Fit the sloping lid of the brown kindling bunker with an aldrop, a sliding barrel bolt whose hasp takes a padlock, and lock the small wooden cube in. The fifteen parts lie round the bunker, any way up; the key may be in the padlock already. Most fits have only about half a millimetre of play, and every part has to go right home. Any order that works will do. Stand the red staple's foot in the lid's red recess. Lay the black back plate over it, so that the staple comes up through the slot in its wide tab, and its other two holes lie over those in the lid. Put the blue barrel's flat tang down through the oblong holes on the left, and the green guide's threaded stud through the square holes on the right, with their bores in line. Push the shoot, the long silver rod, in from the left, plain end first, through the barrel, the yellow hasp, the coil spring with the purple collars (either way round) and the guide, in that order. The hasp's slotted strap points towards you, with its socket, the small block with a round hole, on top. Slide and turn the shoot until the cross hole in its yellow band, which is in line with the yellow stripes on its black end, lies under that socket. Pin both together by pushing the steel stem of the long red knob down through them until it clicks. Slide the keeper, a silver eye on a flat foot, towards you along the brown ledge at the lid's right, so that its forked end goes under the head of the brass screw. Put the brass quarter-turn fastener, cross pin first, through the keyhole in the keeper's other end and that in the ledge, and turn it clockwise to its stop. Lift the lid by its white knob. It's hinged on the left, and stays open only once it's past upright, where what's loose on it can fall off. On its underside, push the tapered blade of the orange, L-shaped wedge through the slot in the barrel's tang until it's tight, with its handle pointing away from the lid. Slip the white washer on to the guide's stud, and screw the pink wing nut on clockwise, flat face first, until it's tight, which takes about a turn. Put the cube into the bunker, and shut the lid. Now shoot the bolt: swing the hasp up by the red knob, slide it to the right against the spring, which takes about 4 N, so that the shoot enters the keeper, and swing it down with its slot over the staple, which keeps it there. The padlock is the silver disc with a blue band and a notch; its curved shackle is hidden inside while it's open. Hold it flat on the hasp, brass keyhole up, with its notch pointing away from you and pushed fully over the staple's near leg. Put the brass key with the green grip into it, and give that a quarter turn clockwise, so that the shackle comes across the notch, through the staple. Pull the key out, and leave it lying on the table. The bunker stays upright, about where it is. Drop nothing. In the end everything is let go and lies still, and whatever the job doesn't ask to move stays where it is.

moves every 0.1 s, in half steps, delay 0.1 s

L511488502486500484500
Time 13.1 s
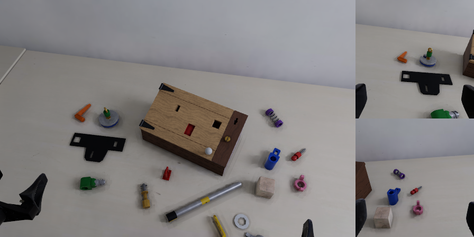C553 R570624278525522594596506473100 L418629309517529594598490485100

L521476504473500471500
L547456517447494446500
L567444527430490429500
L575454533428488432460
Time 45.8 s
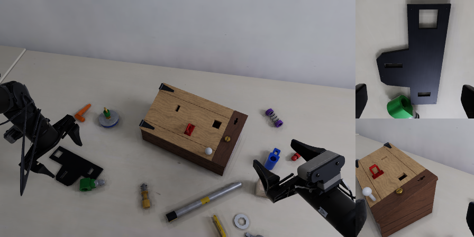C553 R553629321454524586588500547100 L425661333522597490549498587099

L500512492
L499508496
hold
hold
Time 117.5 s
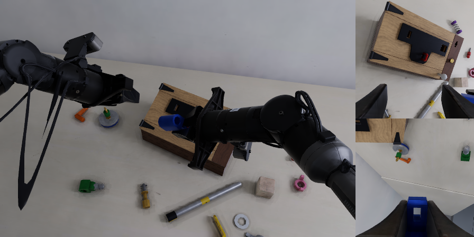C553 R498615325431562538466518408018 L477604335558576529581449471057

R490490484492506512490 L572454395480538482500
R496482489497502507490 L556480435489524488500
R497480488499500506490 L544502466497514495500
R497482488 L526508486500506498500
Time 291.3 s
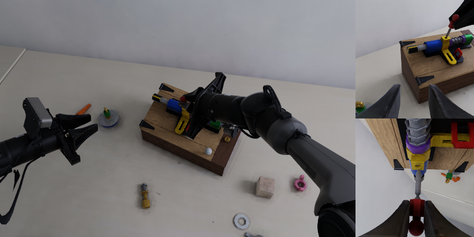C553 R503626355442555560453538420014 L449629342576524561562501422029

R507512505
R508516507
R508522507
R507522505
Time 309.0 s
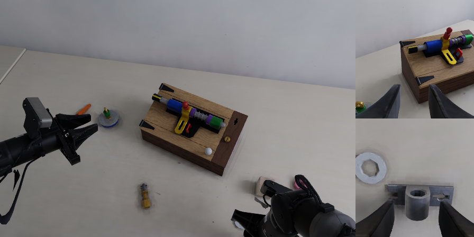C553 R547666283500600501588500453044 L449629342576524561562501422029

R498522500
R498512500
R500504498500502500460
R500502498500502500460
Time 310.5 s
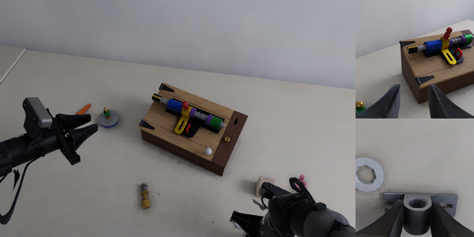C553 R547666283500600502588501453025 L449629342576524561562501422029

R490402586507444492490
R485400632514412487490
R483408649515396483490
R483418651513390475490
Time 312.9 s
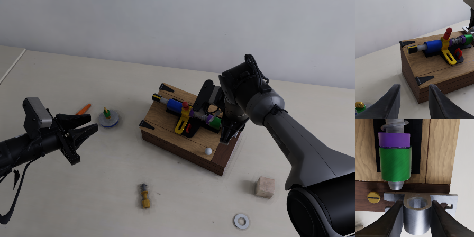C553 R537640350516594530543466584026 L449629342576524561562501422029

R500494500
R502496498
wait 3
R500502500500500502490
R497508503
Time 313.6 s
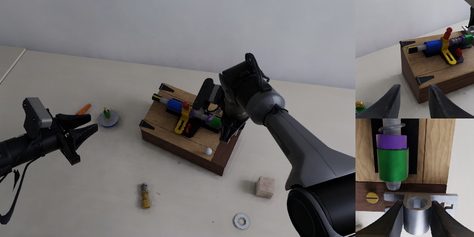C553 R537639350516594531543465583026 L449629342576524561562501422029

R497514503503500503490
R495518503
R494520501
R494518501
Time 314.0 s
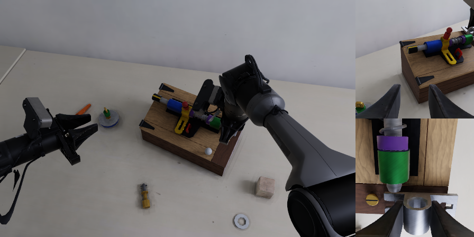C553 R537640350515594531543465583026 L449629342576524561562501422029

R493516495
R490516490
R489516486
R488512484
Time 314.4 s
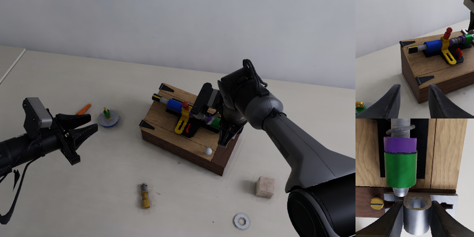C553 R535642349515594531543466583026 L449629342576524561562501422029

R488510484
R488512484
R491510488
R496508493
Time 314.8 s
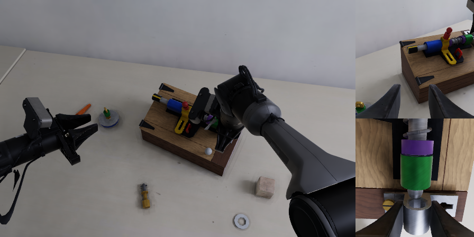C553 R534643346515594532543465583026 L449629342576524561562501422029

R497506497
R497506497
R497506497
R497506497
R497506497
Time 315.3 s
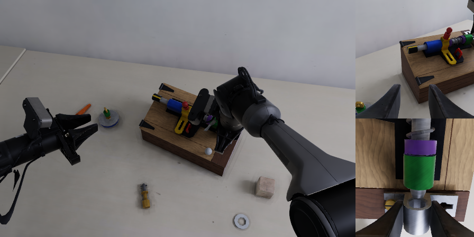C553 R534643346515593532543464583026 L449629342576524561562501422029

R498506498
R498506498
R497506497
R498506498
R498504498
R500504498
R500504498
R500504498
R500504498
R500504498
R500504498
R500504498
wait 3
R500500498
R500498500
R500500500498500500514
R500500500498500500509
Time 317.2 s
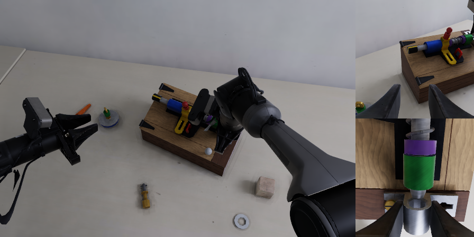C553 R534643346515593533544464583027 L449629342576524561562501422029

R500498500500500500507
R504496501
R507494503
R507494503
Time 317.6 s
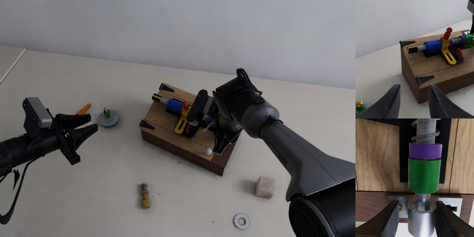C553 R533644346514594532544465583035 L449629342576524561562501422029

R503478495
R500462490
R499452486
R496448489
R489436488
R483422487505502503500
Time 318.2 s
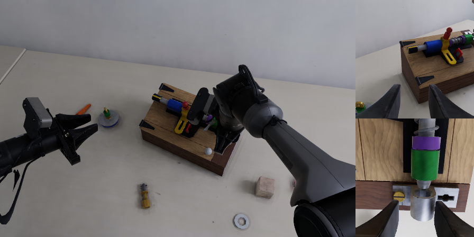C553 R533638343516594530544466583035 L449629342576524561562501422029

R440450476511520514500
R398484464515536523500
R370520448517550533500
R365538441520554535500
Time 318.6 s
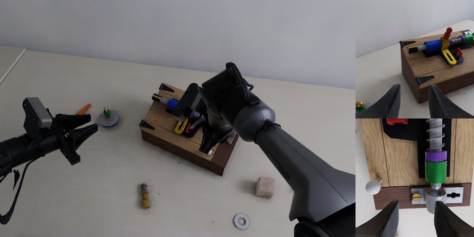C553 R520635336512594532558467575035 L449629342576524561562501422029

R371542433521554539500
R375542431519554541500
R381540421515552544500
R385542414512550547500
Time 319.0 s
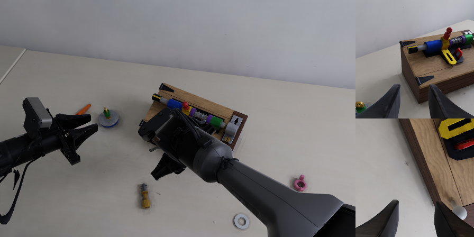C553 R500645322506593536582475551035 L449629342576524561562501422029

R396542406508548545500
R405544402506546546500
R425544418503538540500
R440544437501532535500
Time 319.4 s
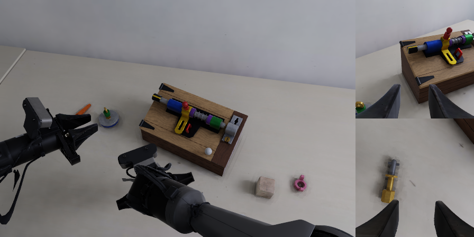C553 R485655304496592538596493527035 L449629342576524561562501422029

R462540473503518522500
R480538500503510512500
R490528510503502505500
R494514509
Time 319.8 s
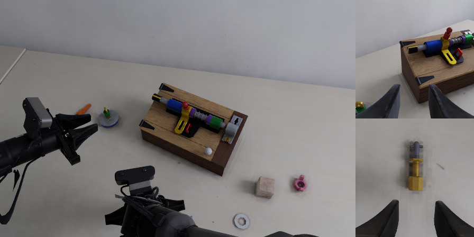C553 R481661301492592539598500519035 L449629342576524561562501422029

R496502509
R495500507
R495500507
R495500507
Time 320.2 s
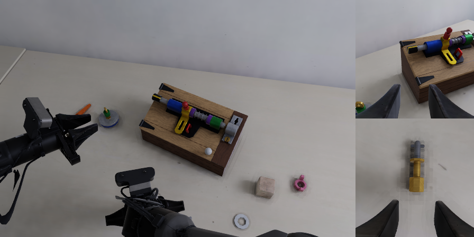C553 R481661301491592539598501520035 L449629342576524561562501422029

R497500507
R499500506
R501498504
hold
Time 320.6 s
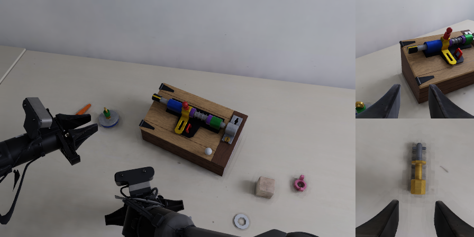C553 R480661301491591540598501520035 L449629342576524561562501422029

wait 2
R498512509
R496526517
R494536520
R490534521
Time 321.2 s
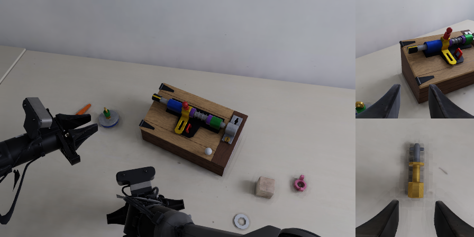C553 R481665303492592539598501520035 L449629342576524561562501422029

R488528519
R488524519
R490514512
R491504508
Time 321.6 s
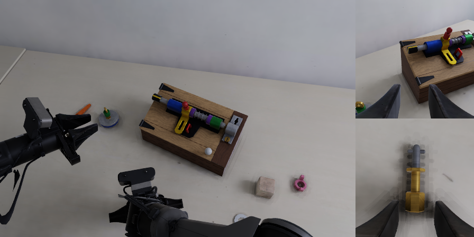C553 R480671305492592539598501520035 L449629342576524561562501422029

R493496506500500502466
R493494506500500502466
R495496503500500502480
R495496503500500502484
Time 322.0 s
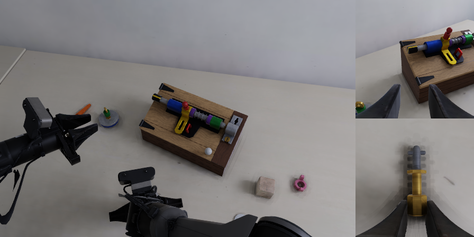C553 R480671306491591540598501520017 L449629342576524561562501422029

R494496501500500502484
R496496501500500502484
hold
hold
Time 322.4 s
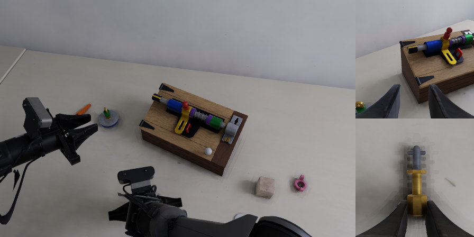C553 R479670306491591540598502519017 L449629342576524561562501422029

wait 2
R500468500
R500438500
R524394515493522516490
R549366530484546530490
R577382537470570543490
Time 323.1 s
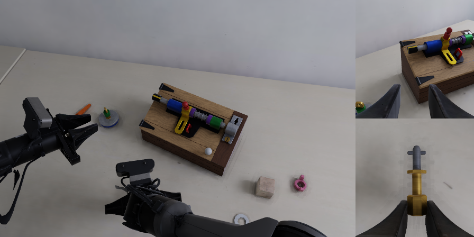C553 R481657309486591538599511510017 L449629342576524561562501422029

R589408534458582552490
R588436528449584558490
R579446526448582562490
R566440529450578570490
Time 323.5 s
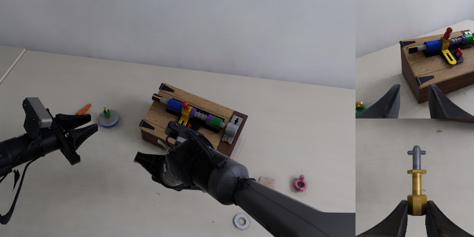C553 R496644316473593525583535458017 L449629342576524561562501422029

R557432535453576576490
R553418548461574584490
R554408560468572589490
R566398572477572593490
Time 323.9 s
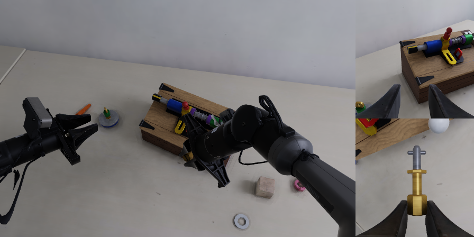C553 R506633325445580524535548420017 L449629342576524561562501422029

R578396577483570594490
R592418578484566589490
R600442577484560587490
R586488559486544566490
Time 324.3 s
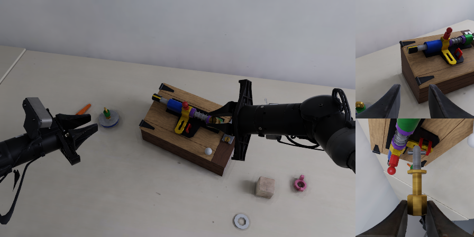C553 R523618341428550548474545414017 L449629342576524561562501422029

R569528545486530548490
R540544524489512527490
R521544512493502516490
R509532504498496509490
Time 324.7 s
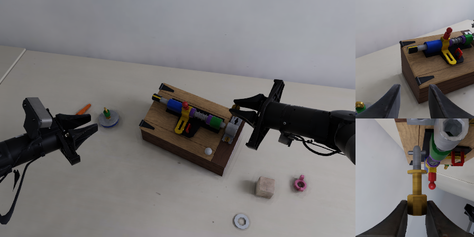C553 R533624348428540556454533418017 L449629342576524561562501422029

R502522502499496506490
R498510498499496506490
R495502495499496506490
R493496495499496506490
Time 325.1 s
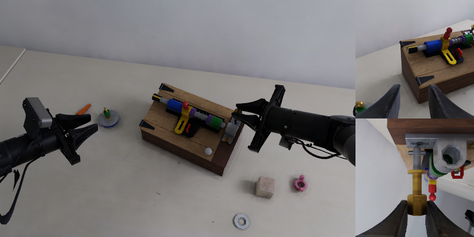C553 R535628349428540556454533417017 L449629342576524561562501422029

R492494493501496506490
R491494494501496506490
R491496494499496506490
R493498495499496506490
R495500495
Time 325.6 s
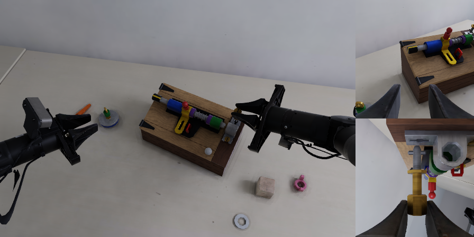C553 R534627348426538555455532417017 L449629342576524561562501422029

hold
hold
hold
hold
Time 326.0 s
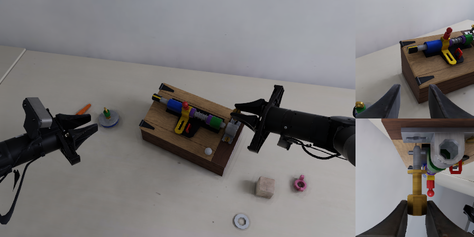C553 R534627348425538555455532417017 L449629342576524561562501422029

R498504500499498494490
R496508501498496490490
R496508501498496492490
R498506502499498494490
R501506506
R501506506
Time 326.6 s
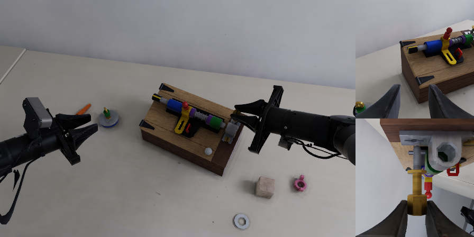C553 R534628348425539553457532416017 L449629342576524561562501422029

R501508506
R502510508
R504512507
R504512507
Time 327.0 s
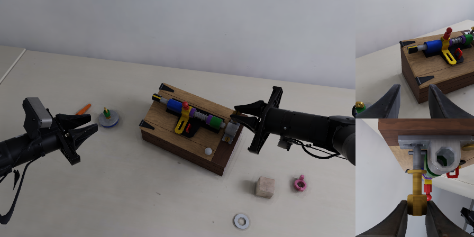C553 R534629348425540553457531415017 L449629342576524561562501422029

R504512509
R504516511
R504516509
R506516509
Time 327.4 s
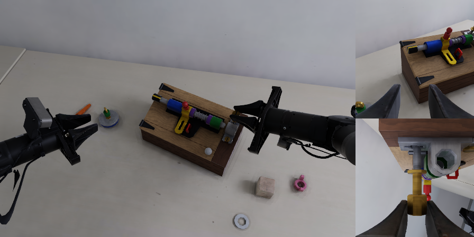C553 R534629348424539553458532415017 L449629342576524561562501422029

R506514507
R505514505499504494490
R505512505497504497490
R503512505
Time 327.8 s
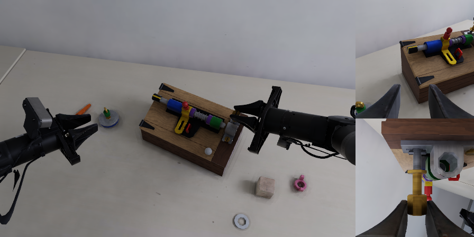C553 R534630349425539553457533416017 L449629342576524561562501422029

R500508502
R500506502
R500504502
hold
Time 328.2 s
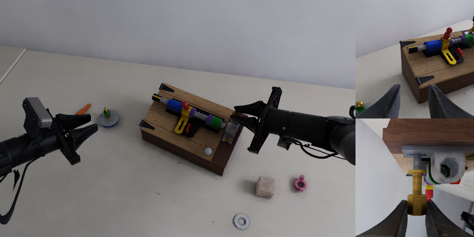C553 R534631349426540554457533416017 L449629342576524561562501422029

hold
hold
hold
hold
